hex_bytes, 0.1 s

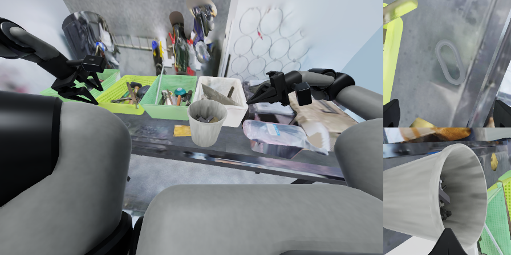R 186 221 328, -87 47 -14, -49 -83 27, 0. L -324 219 367, 22 94 26, 11 24 -96, 63. Base. Camera 424, 0 72 70, 100 0 0

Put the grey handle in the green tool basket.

800800800800800800FFF8008008008008008004968357E2802
